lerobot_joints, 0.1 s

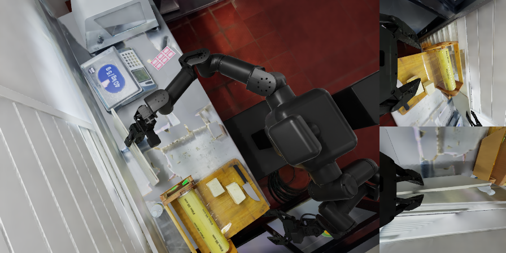R joints -51 -54 49 -88 14 18 52, 642 -324 259, 58 19 -79, 81 0 59, 34. L joints 58 7 49 -160 27 48 -34, 259 333 253, 77 -23 -60, -26 -96 3, 95. Camera 431 -94 1454, -8 -14 -99, -89 46 0
{"right_j1.pos": -51.3, "right_j2.pos": -54.5, "right_j3.pos": 48.8, "right_j4.pos": -88.1, "right_j5.pos": 14.2, "right_j6.pos": 18.2, "right_j7.pos": 52.2, "right_grip.pos": 36, "left_j1.pos": 57.6, "left_j2.pos": 7.2, "left_j3.pos": 48.7, "left_j4.pos": -159.7, "left_j5.pos": 27.4, "left_j6.pos": 47.6, "left_j7.pos": -34.0, "left_grip.pos": 100}

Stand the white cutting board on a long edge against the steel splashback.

{"right_j1.pos": -54.7, "right_j2.pos": -48.1, "right_j3.pos": 50.1, "right_j4.pos": -84.0, "right_j5.pos": 22.1, "right_j6.pos": 22.2, "right_j7.pos": 51.5, "right_grip.pos": 45, "left_j1.pos": 57.6, "left_j2.pos": 7.2, "left_j3.pos": 48.7, "left_j4.pos": -159.7, "left_j5.pos": 27.4, "left_j6.pos": 47.6, "left_j7.pos": -34.0, "left_grip.pos": 100}
